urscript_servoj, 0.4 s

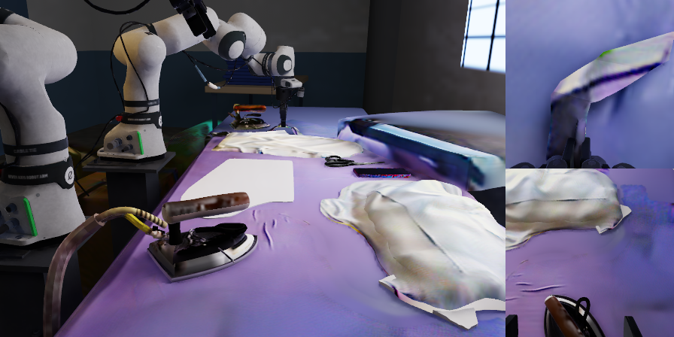R joints -2 -63 -9 -162 -7 128 -7, 352 -366 396, 48 -2 -87, 2 -100 3, 89. L joints 41 69 27 -53 -28 118 66, 449 948 14, 0 0 -100, -3 -100 0, 10. Camera 491 -1085 390, -9 96 -28, 100 9 0
servoj([-0.0380, -1.1055, -0.1545, -2.8320, -0.1195, 2.2279, -0.1227]) # right
rq_move(0) # right
servoj([0.7103, 1.2112, 0.4696, -0.9282, -0.4900, 2.0512, 1.1479]) # left
rq_move(227) # left

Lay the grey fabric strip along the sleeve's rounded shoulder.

servoj([0.6800, 0.9737, 0.4668, -1.0598, -0.4039, 1.9475, 1.3556]) # left
rq_move(254) # left
